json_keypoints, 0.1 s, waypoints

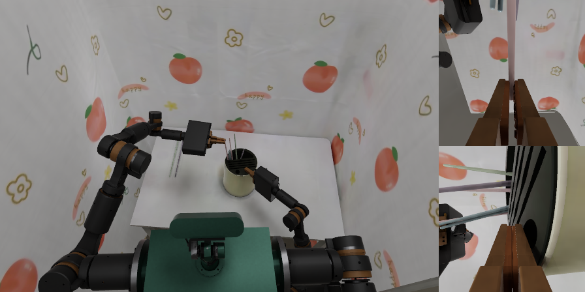R 421 -152 206, 74 65 -16, -12 -11 -99, 0. L 479 -46 346, -17 -98 -1, 98 -18 9, 2. Camera -144 -33 1207, 57 0 -82, -2 -100 -2
{"right": {"points": [332.2, -230.9, 225.3, 422.0, -151.3, 215.6, 419.6, -153.5, 195.9]}, "left": {"points": [500.1, 71.9, 347.5, 490.2, -48.2, 346.7, 468.1, -44.3, 344.8]}}

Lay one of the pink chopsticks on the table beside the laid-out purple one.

{"right": {"points": [332.1, -230.4, 223.7, 422.0, -151.0, 213.1, 419.5, -153.3, 193.4]}, "left": {"points": [500.4, 72.6, 355.7, 489.1, -47.3, 354.6, 469.4, -43.7, 352.9]}}
